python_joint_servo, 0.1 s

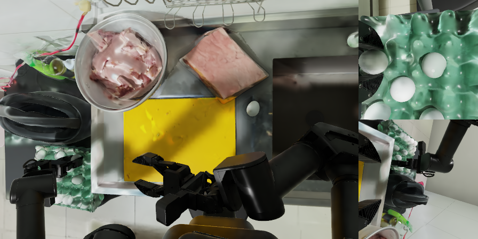R joints -44 -17 70 -150 -56 67 -21, 149 228 447, 9 91 -40, 97 1 23, 61. L joints 52 50 40 -96 -157 -55 42, 113 630 121, 12 -4 -99, 5 100 -4, 41. Camera 299 7 1081, -1 16 -99, 1 -99 -16
right.servo_j([-0.773, -0.292, 1.216, -2.610, -0.982, 1.165, -0.373])
right.gripper.move(0.061)
left.servo_j([0.905, 0.865, 0.689, -1.682, -2.744, -0.954, 0.727])
left.gripper.move(0.041)

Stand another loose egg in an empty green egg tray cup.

right.gripper.move(0.062)
left.servo_j([0.845, 0.865, 0.610, -1.609, -2.749, -0.905, 0.709])
left.gripper.move(0.035)
